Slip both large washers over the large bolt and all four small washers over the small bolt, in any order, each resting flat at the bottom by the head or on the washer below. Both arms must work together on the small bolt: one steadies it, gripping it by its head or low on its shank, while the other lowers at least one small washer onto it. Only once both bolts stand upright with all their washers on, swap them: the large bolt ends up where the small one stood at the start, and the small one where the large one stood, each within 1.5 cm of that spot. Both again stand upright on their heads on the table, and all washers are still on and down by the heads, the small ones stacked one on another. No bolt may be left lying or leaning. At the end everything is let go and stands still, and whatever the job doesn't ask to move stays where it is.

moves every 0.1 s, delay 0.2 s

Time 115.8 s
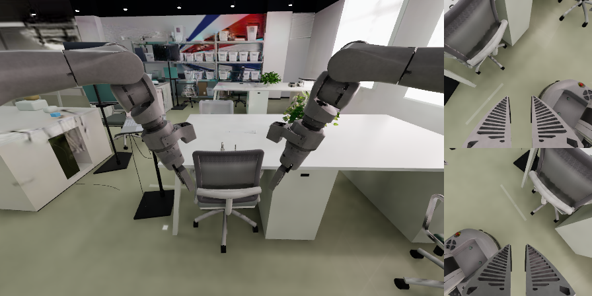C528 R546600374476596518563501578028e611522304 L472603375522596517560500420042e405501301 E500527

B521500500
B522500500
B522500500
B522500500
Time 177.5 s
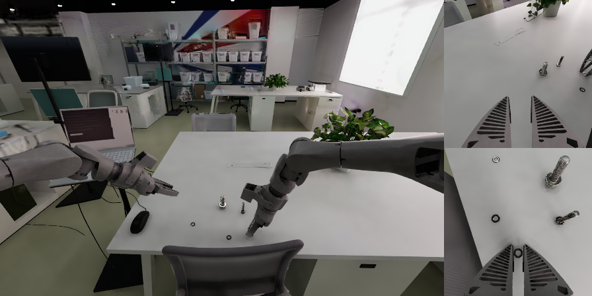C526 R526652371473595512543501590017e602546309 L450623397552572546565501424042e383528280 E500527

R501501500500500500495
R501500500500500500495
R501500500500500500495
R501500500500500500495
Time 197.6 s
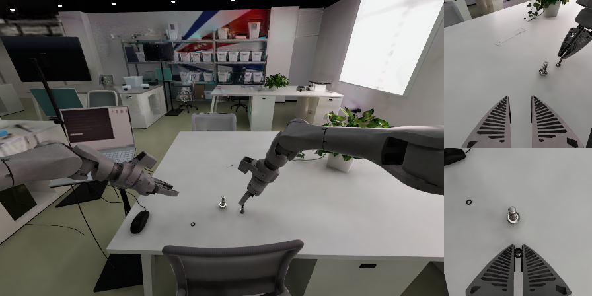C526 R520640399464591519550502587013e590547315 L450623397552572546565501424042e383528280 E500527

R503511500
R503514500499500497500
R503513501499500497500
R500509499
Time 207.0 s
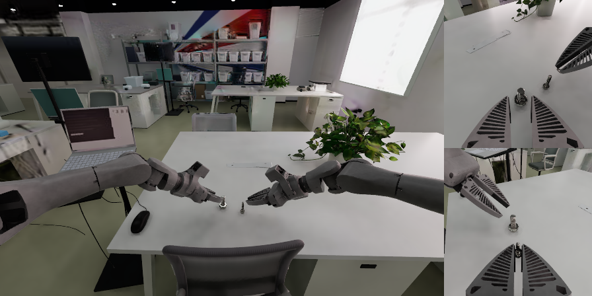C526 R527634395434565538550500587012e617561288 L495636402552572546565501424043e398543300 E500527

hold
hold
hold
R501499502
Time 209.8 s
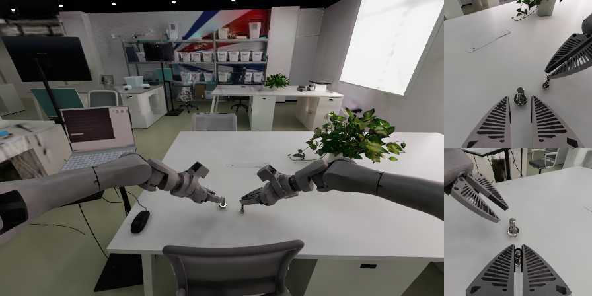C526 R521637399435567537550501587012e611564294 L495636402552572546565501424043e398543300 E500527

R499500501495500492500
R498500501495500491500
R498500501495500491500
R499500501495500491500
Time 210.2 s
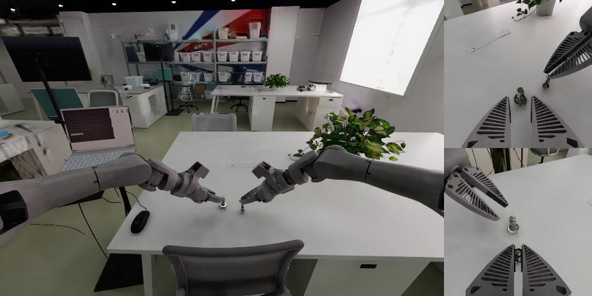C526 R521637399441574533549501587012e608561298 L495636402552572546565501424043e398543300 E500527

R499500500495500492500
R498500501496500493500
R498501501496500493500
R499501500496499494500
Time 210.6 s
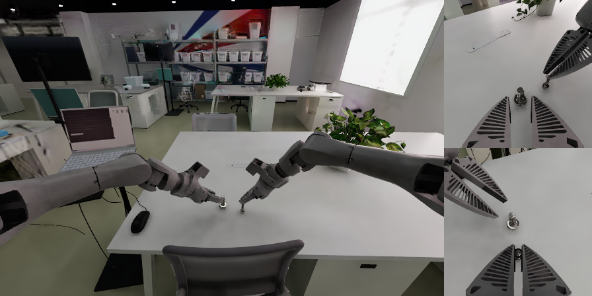C526 R520638399451583527550501587012e601557306 L495636402552572546565501424043e398543300 E500527

R499502500497499495500
R500504500498500495500
R499506499498500497500
R500506500
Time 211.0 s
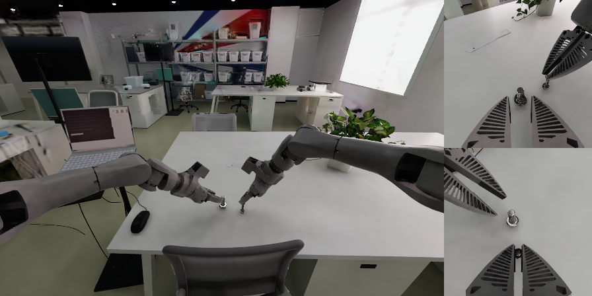C526 R520639399458588523549501587012e595555311 L495636402552572546565501424043e398543300 E500527

R500509499499500499500
R499511499499500498500
R499513498
R500514498499500498500
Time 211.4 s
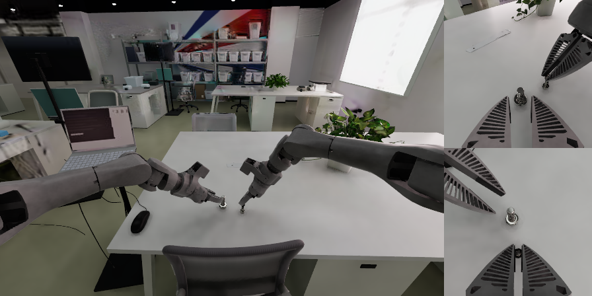C526 R520640399460589522550501587012e593554312 L495636402552572546565501424043e398543300 E500527

R501512498
R500508498
R500505499499500500523
R500504499499500500523
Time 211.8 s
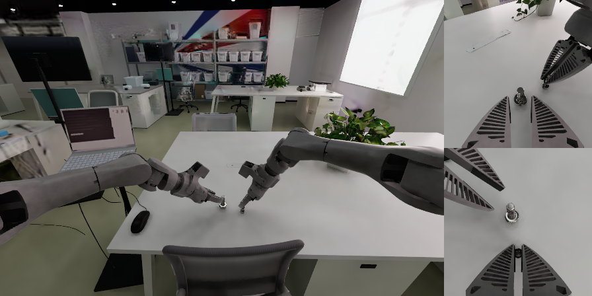C526 R520644399462590522550500587012e591556312 L495636402552572546565501424043e398543300 E500527

R499503498499500500514
R500502498
R500502498
R500502498
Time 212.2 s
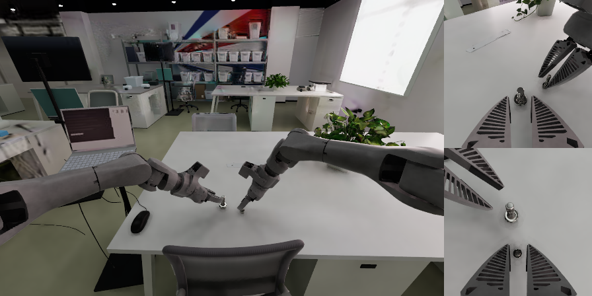C526 R520645399462590521550500587033e590556313 L495636402552572546565501424043e398543300 E500527

R500502499
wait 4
R500500500501500502500 L502504502
R500500500502500503500 L505507505
R502499502505501508500 L511511509
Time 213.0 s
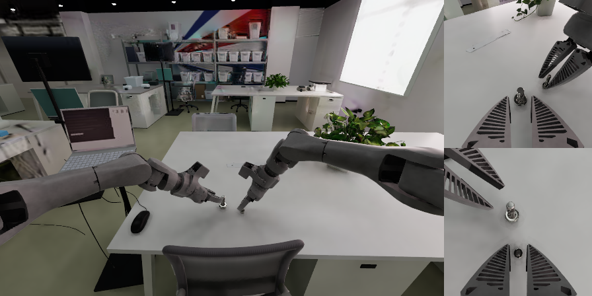C526 R520646399462590521549501587033e591556312 L495637402552572546566501424043e399543301 E500527

R500498501507500512500 L516513512
R504501499507501513500 L518515511
R504501499507501514500 L517514510
R504501500506501512500 L513509508
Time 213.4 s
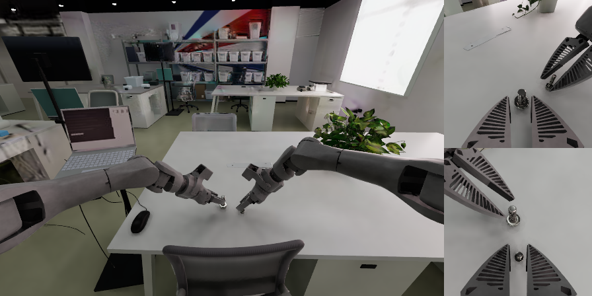C526 R519645399454585526549500587033e597559308 L498641405552572546566501425043e403546303 E500527

R504501499505501510500 L509505506
R502499500504501507500 L505501503
R503500500503501505500 L503500501
R502498502501500503493 L502499501500500500493
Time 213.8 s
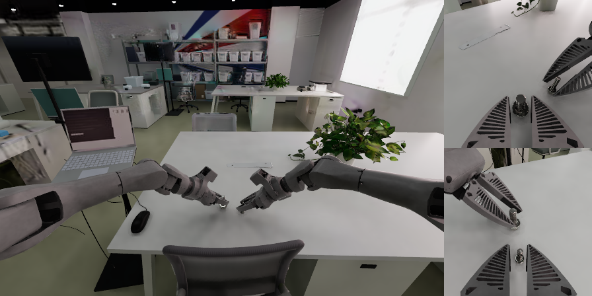C526 R519646399440573533549501587033e606565298 L502646408552572546566500425043e408548307 E500527

R502498502500500501493 L502498501501500500493
R501497502501501500486 L500498502501500500486
R499496502501500500486 L501498501500500500486
R501497502500500500488 L500499501500500500486
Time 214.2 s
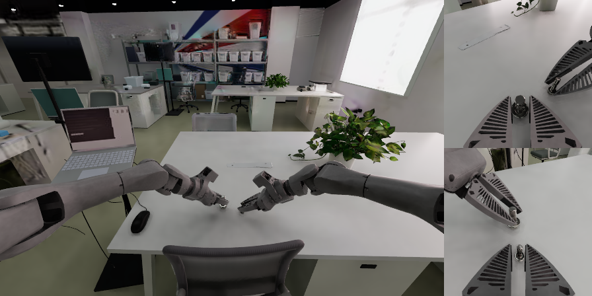C526 R520646399438571534549501587024e607566296 L503646408552572546566501425033e408549307 E500527

R502498502500501500491 L500499501500500500487
R500497502501501500493 L500499501500500500489
R500498501500500500494 L500499501500500500489
R501500500500500500495 L500500501500500500493
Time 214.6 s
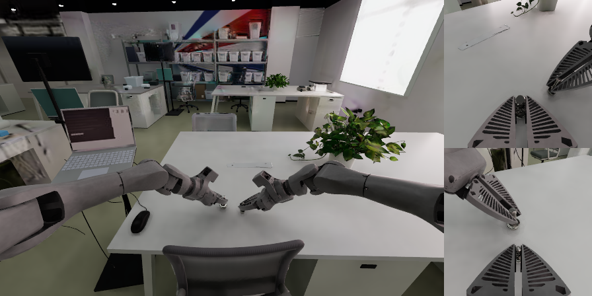C526 R520646399438570535549501587009e607566296 L503646408552572546566501425019e408549307 E500527

R501500501500500500495 L500500500500500500493
L500500500500500500493
hold
hold
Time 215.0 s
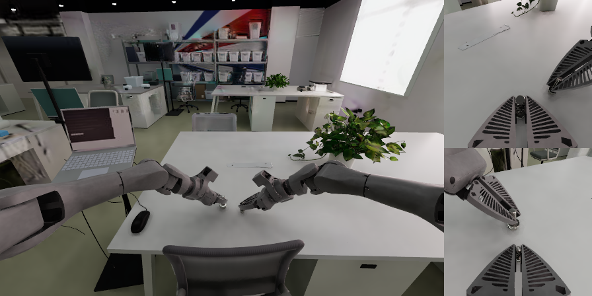C526 R520645399438570535549501587009e607566296 L503646408552572546566501425019e408548307 E500527

hold
R500496500
R499491500
R506483499 L501494500
R513476500 L501488500
R527476499 L509482498
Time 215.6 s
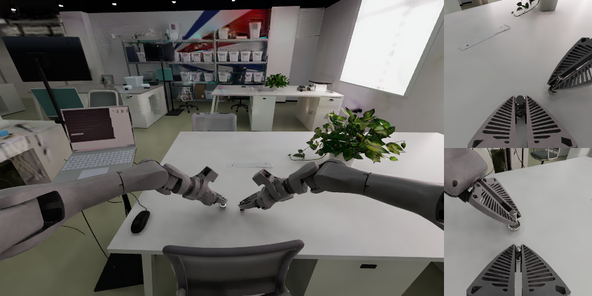C526 R520643399438570534549501587009e608565296 L503646408552572546566501425019e408548307 E500527

R538480497 L517481494
R541483497 L533488488500502500490
R538483499 L544496484
R531486500 L546501483500503499490
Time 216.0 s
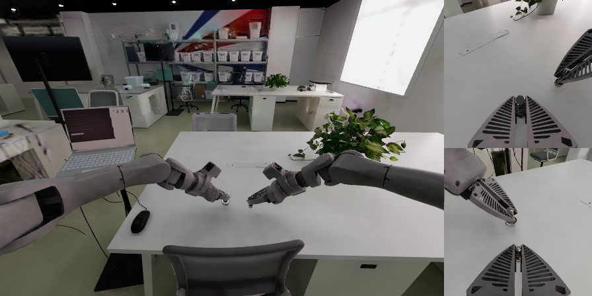C526 R530635397438571534549501587009e614560293 L507639406551572546566501425019e408547308 E500527

R526489500 L542503483
R517492500 L528511488e514516503
R512494501e503502495 L518518491e511517501
R505497501e501503497 L506520494
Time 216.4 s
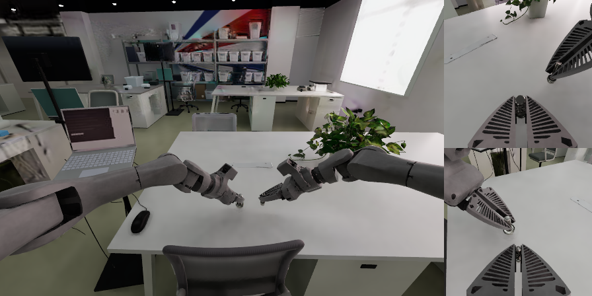C526 R541631396438570534549501587009e619557289 L523639402553572545564501423019e414549310 E500527

R503507495 L502516497
R502506496 L501509501
R502504497 L502507500
R501504497 L502503500500500500522
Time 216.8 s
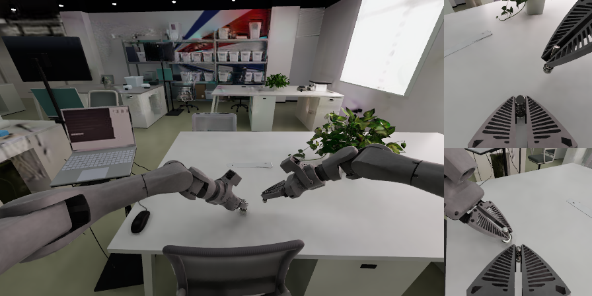C526 R543628397438570535549500587009e619557288 L525645400553572544564501423019e416553310 E500527

R501504497 L501502500500501500522
R501503498 L500501500500500500517
R501502499
hold
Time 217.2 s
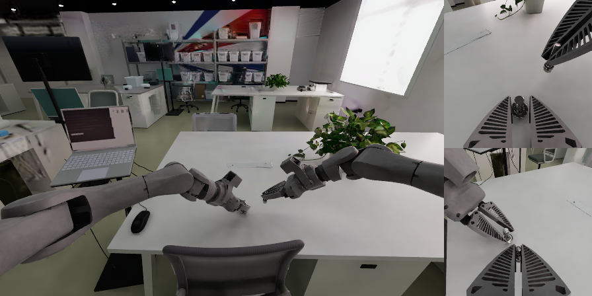C526 R543629397438570535549500587009e619557288 L526646400553572544563501423037e417554311 E500527

L501501499
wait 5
L498496498
L496492496
R496498501 L489482493
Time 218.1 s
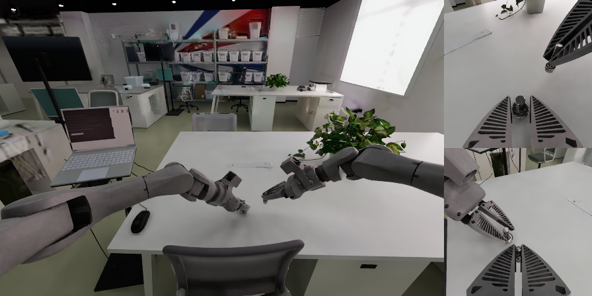C526 R543629397438570535549501587009e619557288 L526646400553572544564501423038e417554311 E500527

R492494501500501500491 L483475490
R481485505501503501491 L473475492
R471475508501503501491 L465481494
R457476511501504501491 L454488498
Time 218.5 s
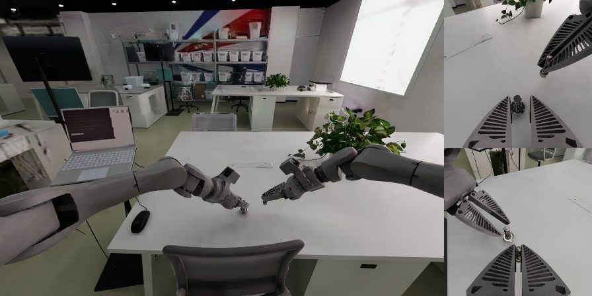C526 R542629396439571535551501586009e619557288 L523638396554572544563500423038e410551308 E500527

R446480513501505501491 L446492501
R440491511501505500491 L440493504
R438499511501506500491 L440491505e472490473
R437504509500505501491e461523523 L446492505e477493475
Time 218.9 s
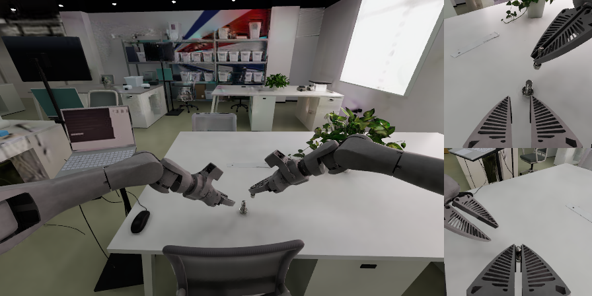C526 R528623400442571540558501582009e614558294 L506633394554572543563499422038e400546301 E500527

R438509507500505501491e457526520 L452501499
R448522503499504501491 L462500499
R457527501499503502491 L468496503
R474530502 L478498503
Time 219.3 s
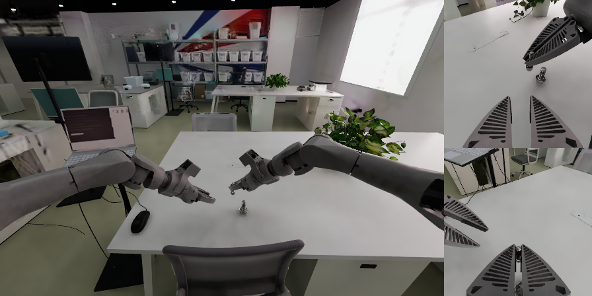C526 R507626405446570546565499576009e601565302 L487630395554572544563500423038e391542292 E500527

R484534499 L484498503
R492530500 L492499502
R493524499 L495499502
R494515500 L497499502
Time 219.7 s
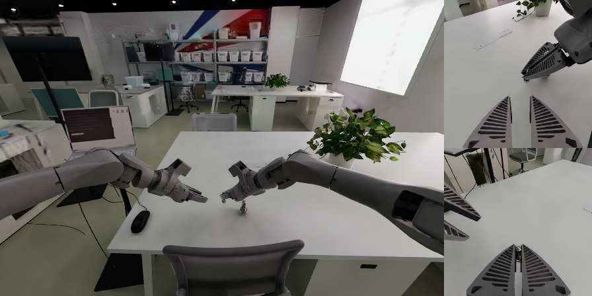C526 R499639406447570547567500575009e594572302 L480630395554572544563500423038e389540289 E500527

R495509500 L497499502
R495504500 L498499502
R495503500 L498500502
R494501500500500500526 L498500502
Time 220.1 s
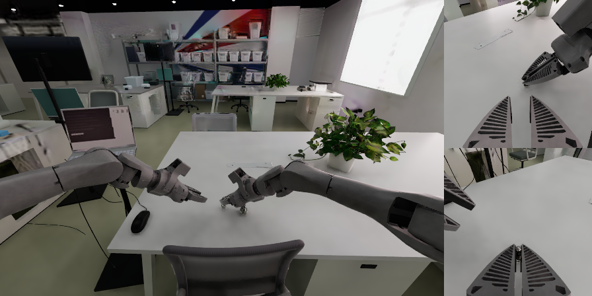C526 R499645406447570547567500575009e592574301 L479630395553572544564500423038e389540289 E500527

R494499500500500500526
R495498501500500501521
R496498501500500501505
R496498501
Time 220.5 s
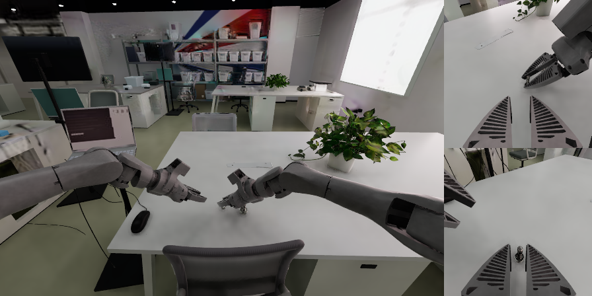C526 R499646405447571547567500574031e592575301 L479630395553572544564500423038e389540289 E500527

R496498500
R498498501
R498498501
hold
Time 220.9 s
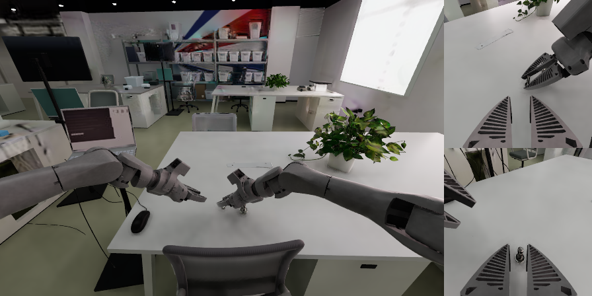C526 R498646405447570547567501575034e591575301 L479630395553572544564501423038e389540289 E500527

hold
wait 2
R502494499
R504489497
R512479494
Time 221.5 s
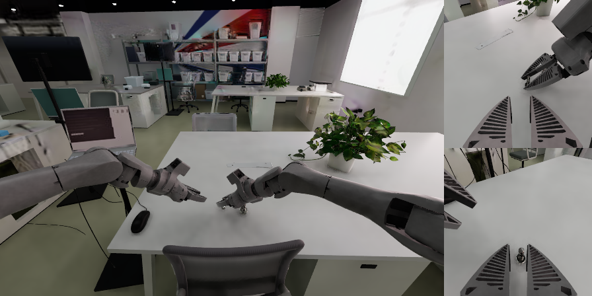C526 R497645405446570547567501575034e592574301 L479630395553572544564501423038e389540289 E500527

R518470491
R525465490
R530465489
R544473491
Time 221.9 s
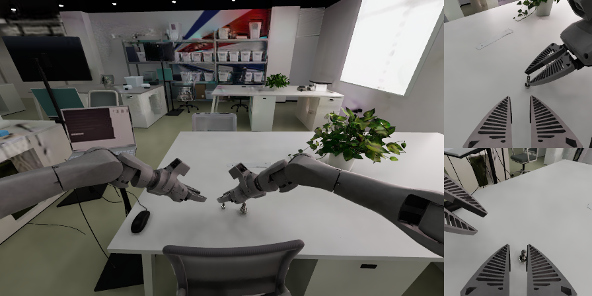C526 R499635402445570547566502575034e597571300 L479630395553572544564501423038e389540289 E500527

R555481493
R563487493e535488475
R565487494e533488472
R561497491
